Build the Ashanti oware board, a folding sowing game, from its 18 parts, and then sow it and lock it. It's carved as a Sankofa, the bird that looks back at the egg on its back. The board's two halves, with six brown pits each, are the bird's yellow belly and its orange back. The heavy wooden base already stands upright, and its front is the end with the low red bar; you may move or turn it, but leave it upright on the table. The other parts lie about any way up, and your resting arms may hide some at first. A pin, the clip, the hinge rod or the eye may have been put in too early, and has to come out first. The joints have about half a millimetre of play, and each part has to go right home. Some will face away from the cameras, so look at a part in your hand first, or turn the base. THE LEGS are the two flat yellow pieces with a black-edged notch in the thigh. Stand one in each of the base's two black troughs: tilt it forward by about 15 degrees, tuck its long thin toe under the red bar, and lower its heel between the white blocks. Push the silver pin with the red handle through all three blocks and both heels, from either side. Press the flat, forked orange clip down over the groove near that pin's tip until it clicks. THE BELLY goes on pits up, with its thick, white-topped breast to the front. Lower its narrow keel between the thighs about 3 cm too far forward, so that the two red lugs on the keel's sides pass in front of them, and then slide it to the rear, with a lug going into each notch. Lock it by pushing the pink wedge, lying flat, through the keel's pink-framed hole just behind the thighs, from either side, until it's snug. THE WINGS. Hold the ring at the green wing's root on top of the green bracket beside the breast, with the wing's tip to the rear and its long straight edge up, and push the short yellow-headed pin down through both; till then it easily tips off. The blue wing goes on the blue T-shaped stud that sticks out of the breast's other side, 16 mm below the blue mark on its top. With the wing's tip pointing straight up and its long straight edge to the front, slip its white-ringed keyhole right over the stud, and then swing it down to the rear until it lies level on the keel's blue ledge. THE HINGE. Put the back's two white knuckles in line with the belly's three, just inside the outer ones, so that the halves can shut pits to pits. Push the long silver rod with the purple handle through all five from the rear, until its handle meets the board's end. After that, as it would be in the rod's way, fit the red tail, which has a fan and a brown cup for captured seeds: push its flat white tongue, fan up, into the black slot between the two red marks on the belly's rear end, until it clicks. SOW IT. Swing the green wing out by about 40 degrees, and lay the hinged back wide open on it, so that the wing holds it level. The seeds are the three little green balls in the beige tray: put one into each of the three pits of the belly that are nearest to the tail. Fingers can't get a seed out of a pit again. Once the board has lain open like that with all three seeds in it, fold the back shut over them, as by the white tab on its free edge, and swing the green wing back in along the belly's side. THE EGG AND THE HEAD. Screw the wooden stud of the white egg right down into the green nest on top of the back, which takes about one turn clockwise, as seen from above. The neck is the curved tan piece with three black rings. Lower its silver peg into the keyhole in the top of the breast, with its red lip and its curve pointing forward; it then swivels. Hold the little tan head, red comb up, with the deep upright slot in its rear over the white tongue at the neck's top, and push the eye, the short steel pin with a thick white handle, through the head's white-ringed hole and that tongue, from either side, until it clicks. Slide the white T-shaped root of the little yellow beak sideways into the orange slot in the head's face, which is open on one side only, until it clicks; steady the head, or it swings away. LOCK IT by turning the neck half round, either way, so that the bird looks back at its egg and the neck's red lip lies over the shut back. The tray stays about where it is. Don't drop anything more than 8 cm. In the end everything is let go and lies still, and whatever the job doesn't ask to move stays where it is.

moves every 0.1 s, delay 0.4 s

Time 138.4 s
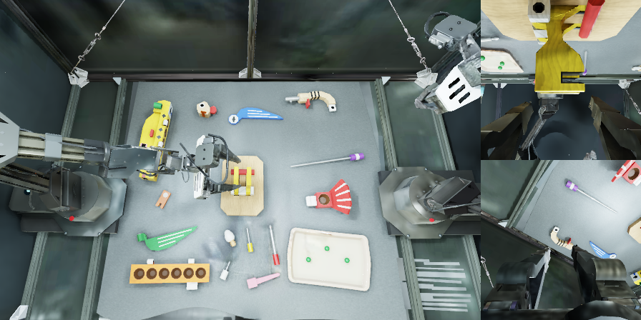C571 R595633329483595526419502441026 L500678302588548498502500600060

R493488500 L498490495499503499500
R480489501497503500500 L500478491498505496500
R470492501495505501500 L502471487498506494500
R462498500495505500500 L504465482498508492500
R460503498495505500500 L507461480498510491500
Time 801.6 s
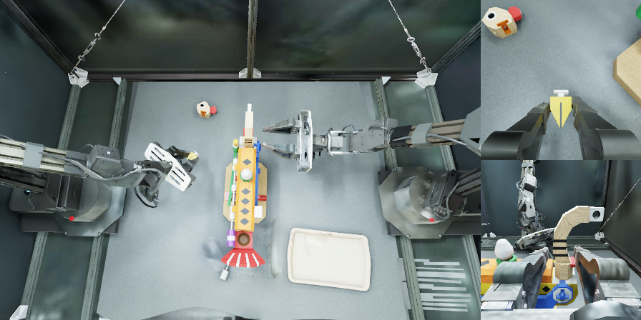C571 R514661321400498506506500600030 L467692323537581547578501438021

L505496539499485501490
L503501540498485501490
L503504541499485500490
L501505535499487500490
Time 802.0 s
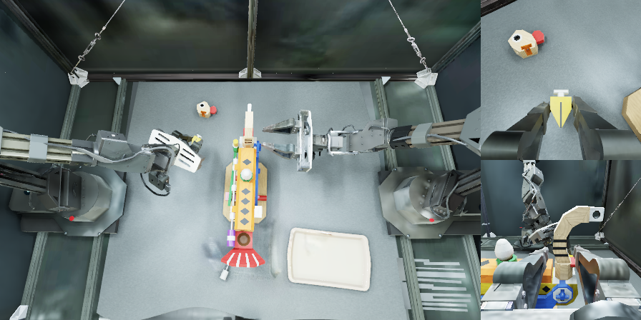C571 R514661321400498506506500600030 L470688333530581551586500450021

L499509532499488500490
L498512530499489500490
L498511525500491500490
L498513519500493499490
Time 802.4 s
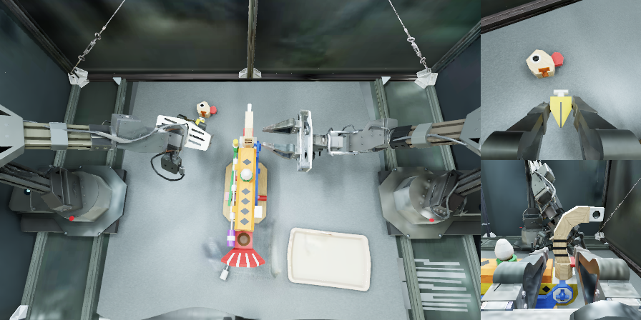C571 R514661321400498506506500600030 L471689347520581555594500466021

L499514514500495499490
L499514512499496500490
L498509509
L498508506
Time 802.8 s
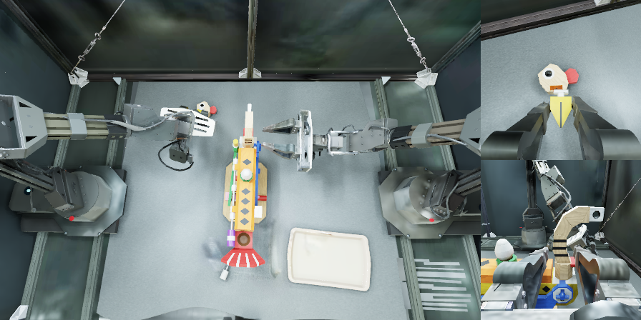C571 R514661321400498506506500600030 L470693354515582556597500475021

L498509504
L499510503
L498509503
L496510503
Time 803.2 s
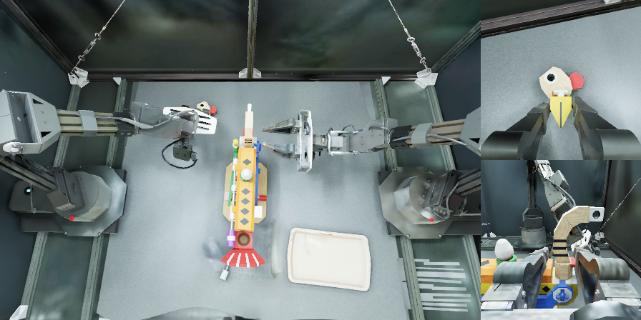C571 R514661321400498506506500600030 L470696356513582556597500477021

L496510502
L495511502
L494509501
L493507501
